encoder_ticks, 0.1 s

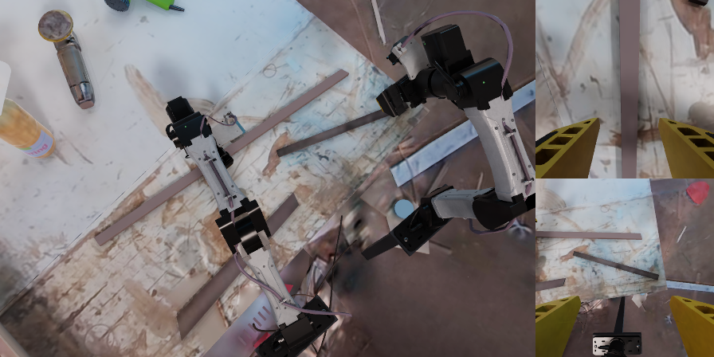R joints -13 76 98 -84 -5 -10, 271 -277 319, 49 -1 -87, -2 -100 0, 94. L joints -11 150 146 -84 15 82, 491 95 65, -1 -25 -97, -100 5 -1, 63. Camera 93 246 1276, 20 -17 -97, -64 -77 0
1897,2908,3160,1096,1986,1929,94,1922,3755,3709,1096,2216,2979,63

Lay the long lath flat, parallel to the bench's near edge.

1897,2908,3160,1096,1986,1929,94,1919,3745,3609,1178,2221,2980,63
